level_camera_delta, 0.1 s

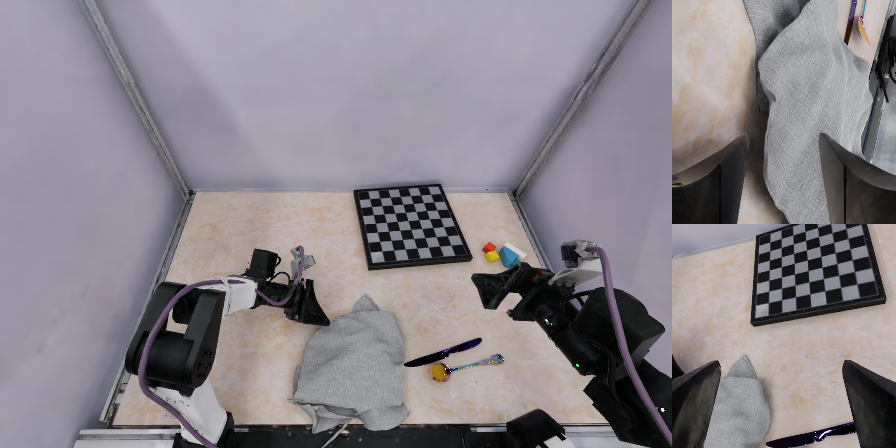R 311 534 293, -19 26 95, 94 33 9, 88. L -29 786 320, 91 42 3, 39 -79 -47, 52. Camera 835, 1 78 62, 100 -1 0

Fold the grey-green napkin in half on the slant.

R500500500 L501515496499498501498
